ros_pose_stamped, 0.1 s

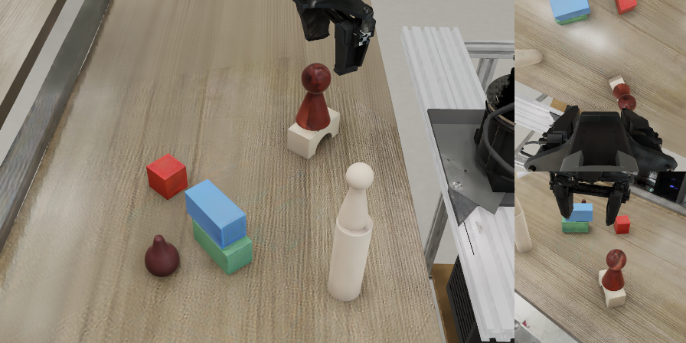R 210 5 158, -1 1 -100, 45 -89 -1, 48. Camera 266 493 460, 2 -72 -69, -100 -2 0
pose: {position: {x: 0.2098, y: 0.0045, z: 0.1578}, orientation: {x: -0.972, y: -0.234, z: 0.002, w: 0.006}}
gripper: {position: 0.0485}

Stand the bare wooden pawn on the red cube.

pose: {position: {x: 0.2096, y: 0.0266, z: 0.1673}, orientation: {x: -0.971, y: -0.240, z: -0.003, w: 0.003}}
gripper: {position: 0.0496}
